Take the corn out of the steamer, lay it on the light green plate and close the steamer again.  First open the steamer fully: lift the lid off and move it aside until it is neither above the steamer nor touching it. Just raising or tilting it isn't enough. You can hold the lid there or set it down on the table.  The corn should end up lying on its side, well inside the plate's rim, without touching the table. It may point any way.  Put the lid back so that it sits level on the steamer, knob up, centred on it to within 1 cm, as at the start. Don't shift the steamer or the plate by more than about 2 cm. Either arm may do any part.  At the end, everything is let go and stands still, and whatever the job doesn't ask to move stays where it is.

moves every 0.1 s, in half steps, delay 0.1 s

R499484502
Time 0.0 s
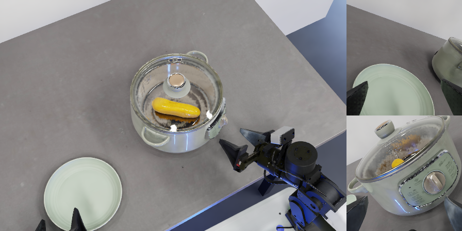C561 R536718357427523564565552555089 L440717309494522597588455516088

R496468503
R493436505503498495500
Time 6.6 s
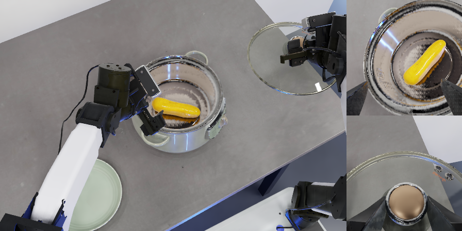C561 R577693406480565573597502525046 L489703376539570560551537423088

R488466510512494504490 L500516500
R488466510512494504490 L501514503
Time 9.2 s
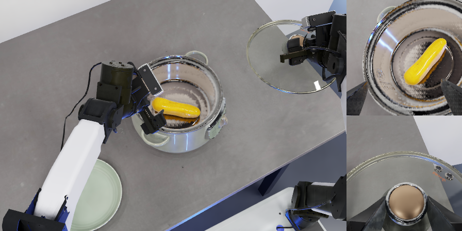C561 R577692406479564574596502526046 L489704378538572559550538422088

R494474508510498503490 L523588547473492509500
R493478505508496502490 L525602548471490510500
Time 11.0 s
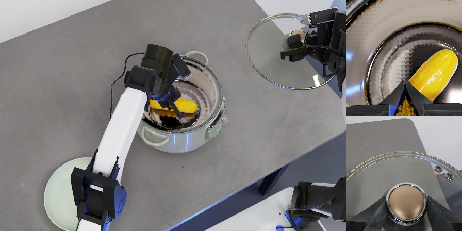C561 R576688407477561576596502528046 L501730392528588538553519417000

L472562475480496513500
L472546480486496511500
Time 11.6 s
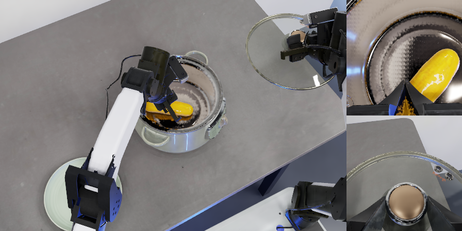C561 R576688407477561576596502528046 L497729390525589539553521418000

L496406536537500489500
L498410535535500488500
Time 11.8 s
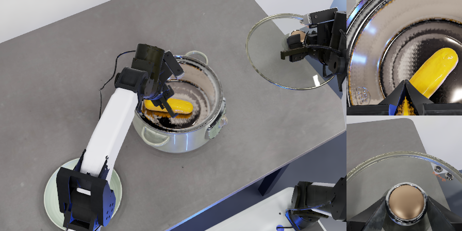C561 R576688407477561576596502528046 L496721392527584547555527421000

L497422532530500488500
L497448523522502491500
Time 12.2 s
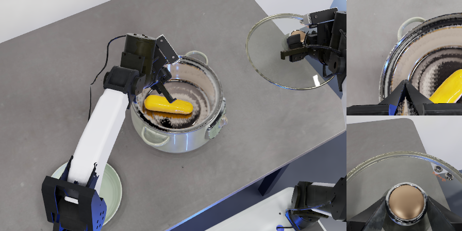C561 R576688407477561576596502528046 L496704397532571563557538427000

L502506505
L501512503
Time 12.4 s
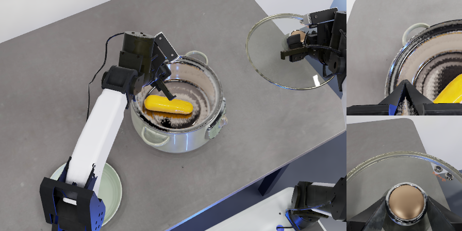C561 R576688407477561576596502528046 L496703398533569564557540428000

L501514503
L501514503
L501514503
L501514503
L501514503
L501512503
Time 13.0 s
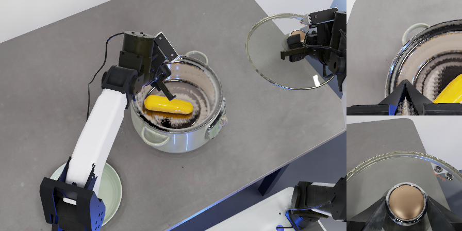C561 R576688407477561576596502528046 L496703398533569564557540428000

L501510503
L502506501
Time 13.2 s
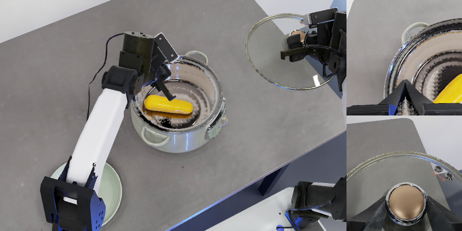C561 R576688407477561576596502528046 L496704398533570564557539428000

L502504501
L500504500
L501504498
L501504498
L500504500
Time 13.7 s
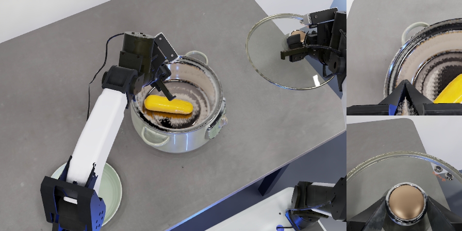C561 R576688407477561576596502528046 L496704398533570564557539428000

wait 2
L504508491494506499540
L509516482487510498540
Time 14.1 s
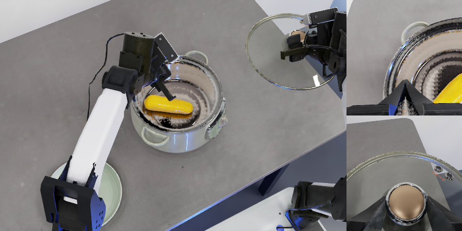C561 R576688407477561576596502528046 L496704398533570563557539427005

L513528469478516496540
L518540460471520495540
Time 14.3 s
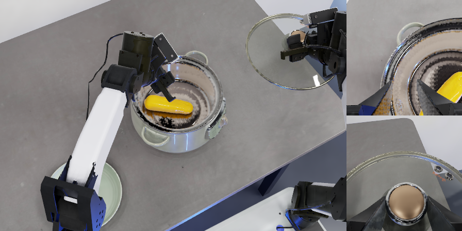C561 R576688407477561576596502528046 L497705397536572560555536424036

L518546455469522496540
L519548453469522496531
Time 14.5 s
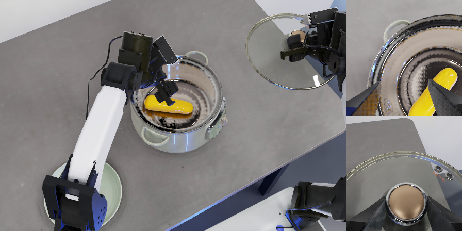C561 R576688407477561576596502528046 L498708394541575551550528418065

L518548455469522496515
L517550457470522497500
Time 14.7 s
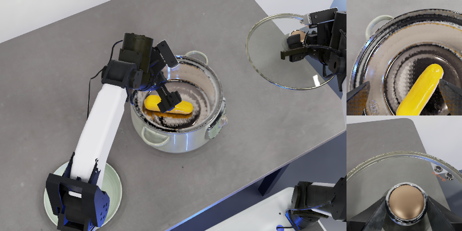C561 R576688407477561576596502528046 L500711390545579542545520413085

L512548461474518498500
L511542465479514498500
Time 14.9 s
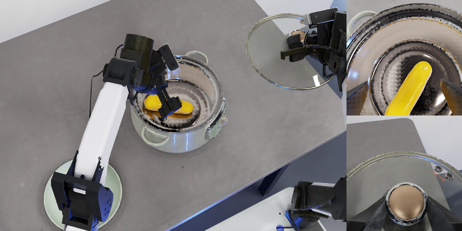C561 R576688407477561576596502528046 L502715387549581532540512409088

L505524476487510498500
L502510487494504499500
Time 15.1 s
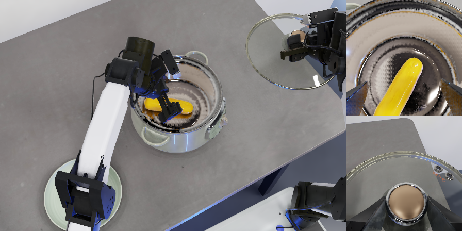C561 R576688407477561576596502528046 L502718385550583526536507407088

L500504496
L500504496
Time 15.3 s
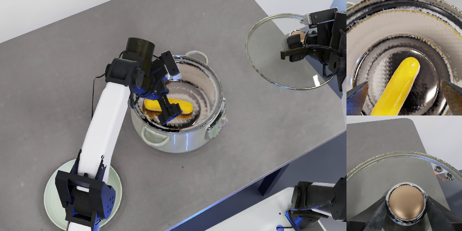C561 R576688407477561576596502528046 L503719384550583525535506407088

L500506496
L501508494
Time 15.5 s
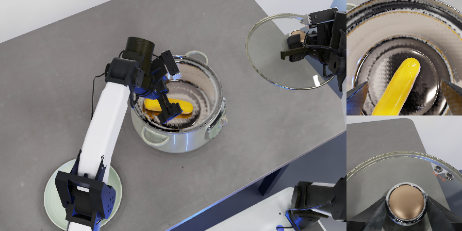C561 R576688407477561576596502528046 L503718384551583525535507407088

L501506494
L500506496
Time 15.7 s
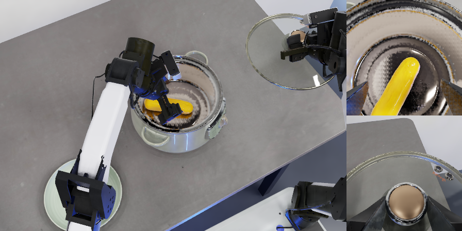C561 R576688407477561576596502528046 L503719384550583524535506407088

hold
hold
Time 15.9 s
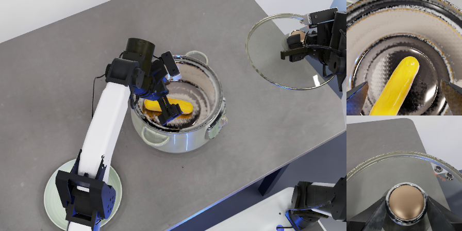C561 R576688407477561576596502528046 L502719384550583524535506407088

L504516502
L504532506496500498500
L507548512
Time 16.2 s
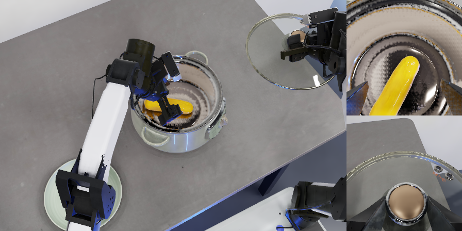C561 R576688407477561576596502528046 L503721384550583524535505407088

L508560515495500497500
L507558512
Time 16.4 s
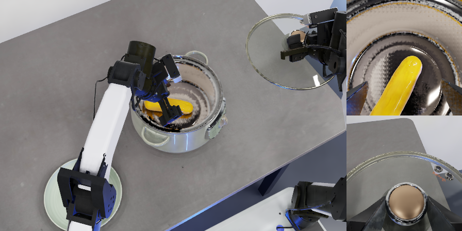C561 R576688407477561576596502528046 L503725385551583523535505407088

L506546510
L503542508
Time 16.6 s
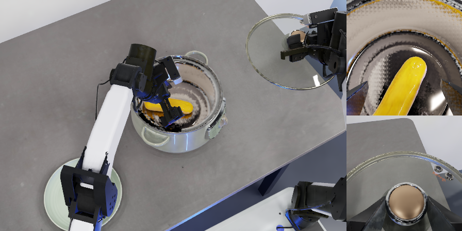C561 R576688407477561576596502528046 L504728387553582523536504407087

L500550504495500506500
L499546502495500506500
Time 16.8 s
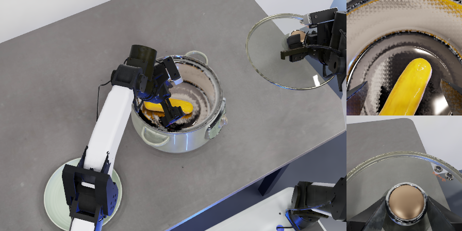C561 R576688407477561576596502528046 L505731388553582523535504406087

L494538504496498504500
L491524505496498503460
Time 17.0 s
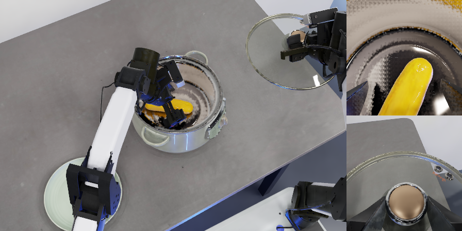C561 R576688407477561576596502528046 L506734388552582522534503406087

L489516504498498504460
L492512498496498503460
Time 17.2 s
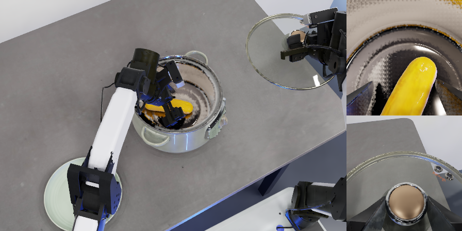C561 R576688407477561576596502528046 L505735389552582522534504406075

L496512496496498503460
L496512496496498503460
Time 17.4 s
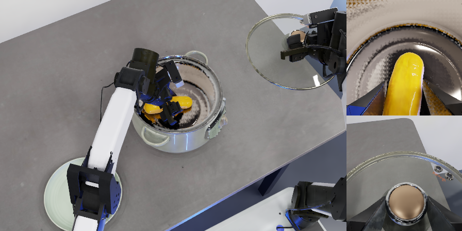C561 R576688407477561576596502528046 L505736389552582523535504406041

L496512496496498503463
L496512496495498502464
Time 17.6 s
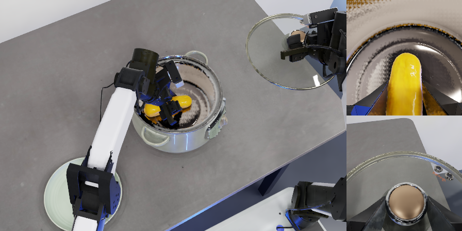C561 R576688407477561576596502528046 L505736389552582523535504406037

L494512495494498504464
L494512495494498504490
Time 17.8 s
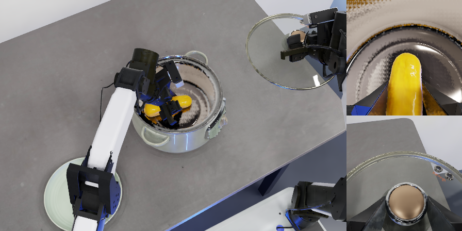C561 R576688407477561576596502528046 L505736389552582523535504406037

L495512493495498502490
L496512496
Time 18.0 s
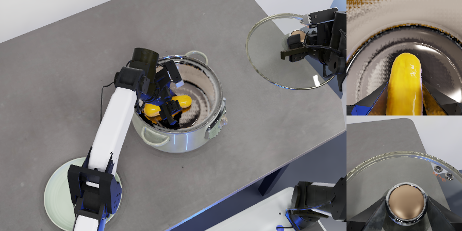C561 R576688407477561576596502528046 L505736389552582523535504406037

L496512494
L496512494
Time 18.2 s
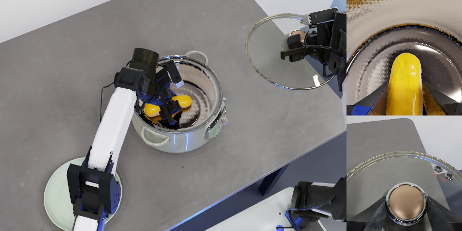C561 R576688407477561576596502528046 L505736389552582523535504406037

L496512494
L496510494
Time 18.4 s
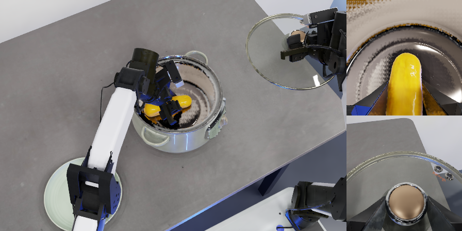C561 R576688407477561576596502528046 L505736389552582523535504406037

L496512494495498502490
L496510494
L496512496
L496512494
L496512494
L496512496
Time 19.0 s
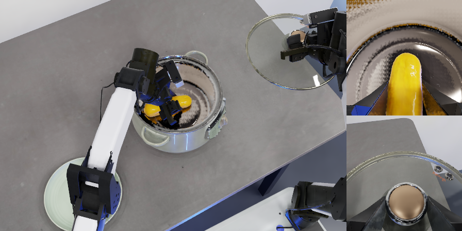C561 R576688407477561576596502528046 L505736389552582523535504406037

L496510496
L496512494
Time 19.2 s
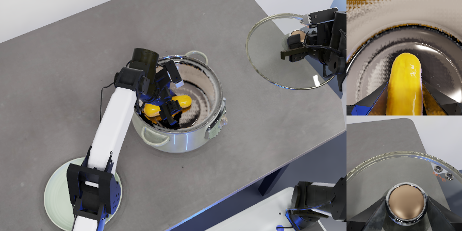C561 R576688407477561576596502528046 L505736389552582523535504406037

L496512494
L496512494
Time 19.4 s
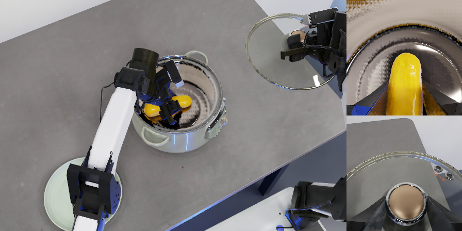C561 R576688407477561576596502528046 L505736389552582523535504406037

L496512494
L496512494495498502490
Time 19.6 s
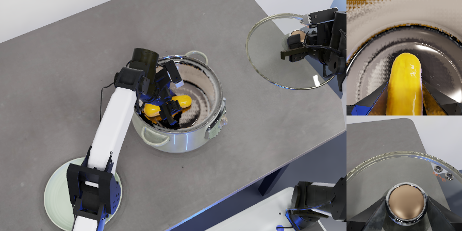C561 R576688407477561576596502528046 L505736389552582523535504406037

L496512494495498502490
L496512494495498502490
L496512494
L496512494495498502490
L496512494495498502490
L496510494
L499492497502500501490
L502474501510500498490
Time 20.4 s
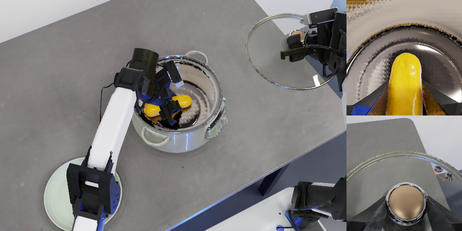C561 R576688407477561576596502528046 L505736389552582523535504406037

L506440510522498491490
L513406524536498486490
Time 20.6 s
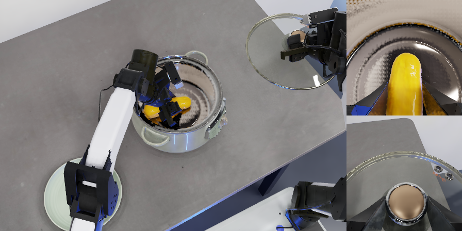C561 R576688407477561576596502528046 L505734388552582524535505407037

L519386529544500484490
L522386527545502482490
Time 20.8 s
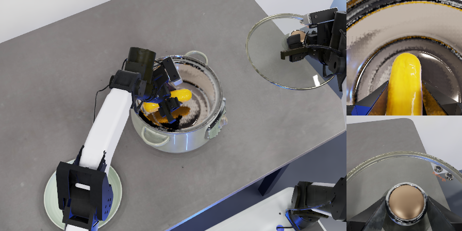C561 R576688407477561576596502528046 L505725390555576534536514408037

L524394523542502483490
L522394524540500482490
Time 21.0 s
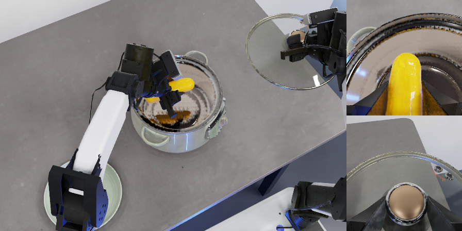C561 R576688407477561576596502528046 L507716392559569543537525410037

L517410520532500485490
L515428514526502488490
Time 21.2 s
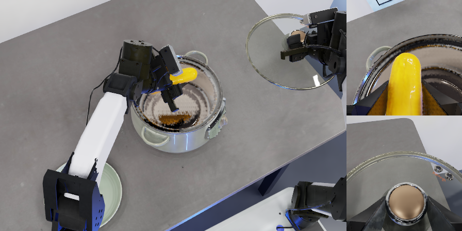C561 R576688407477561576596502528046 L508707395562560551538533414037

L510460507514502494490
L508482502506500496490
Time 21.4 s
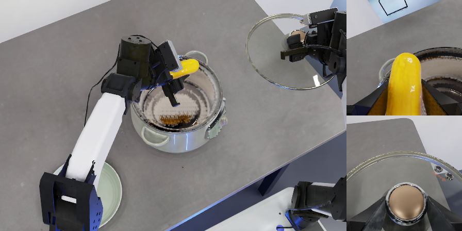C561 R576688407477561576596502528046 L509702396564555554539538416037

L506490501
L504490500
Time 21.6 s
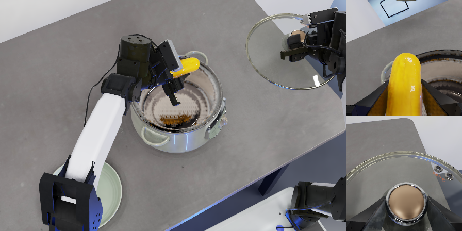C561 R576688407477561576596502528046 L509702396564554555539539416037

L504490500
L504490502
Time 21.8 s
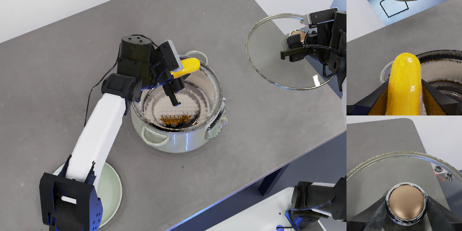C561 R576688407477561576596502528046 L509702396564554555539538416037

L504490502
L504490502
L504490502
L504490502
L504490502
L502492501
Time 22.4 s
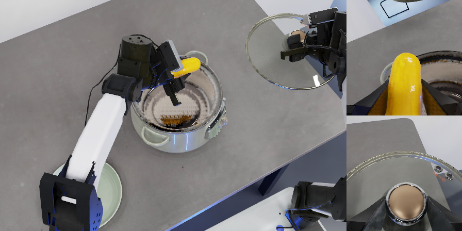C561 R576688407477561576596502528046 L510701396564554555539539417037

L500496500
hold
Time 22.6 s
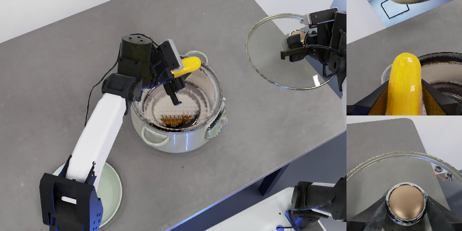C561 R576688407477561576596502528046 L510701396564553555539539417037

hold
hold
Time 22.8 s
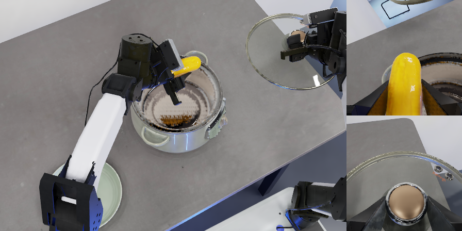C561 R576688407477561576596502528046 L510700396564553555539539417037

hold
L487500487497498501490
L475498474496494500490
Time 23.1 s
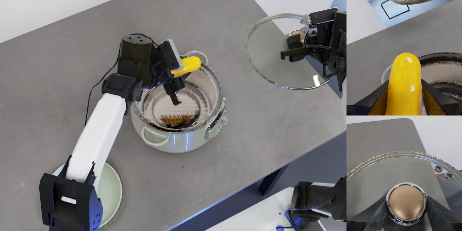C561 R576688407477561576596502528046 L510701395564553555539539417037

L449496455490488502490
L431494441486482502490
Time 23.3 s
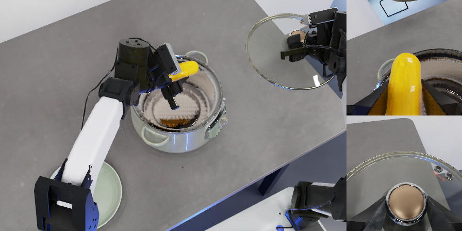C561 R576688407477561576596502528046 L507701392563555555541537416037

L410496424481478502490
L403498412479476503490
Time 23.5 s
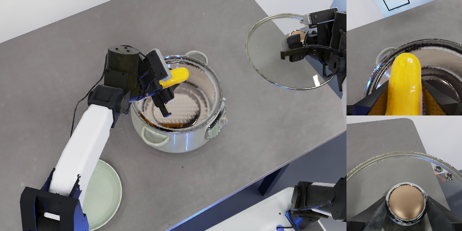C561 R576688407477561576596502528046 L500700385560558556545533417037

L399506406476474504490
L400514404474474503490
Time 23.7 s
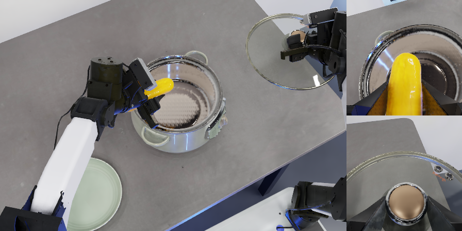C561 R576688407477561576596502528046 L491699376555562556551528419037

L401536406474476503490
L403550407476476504490
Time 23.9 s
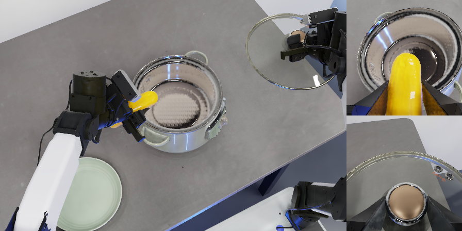C561 R576688407477561576596502528046 L484700370551565556556524421037

L413570414478478505490
L421582421479480503490
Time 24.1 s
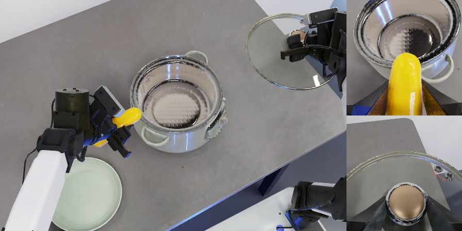C561 R576688407477561576596502528046 L473706358545571554564517425037

L427594431481482502490
L431598437486484502490
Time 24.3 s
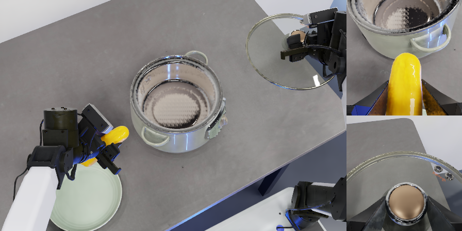C561 R576688407477561576596502528046 L465715351541575551568511428037

L437596442489486504490
L443592445489488504490
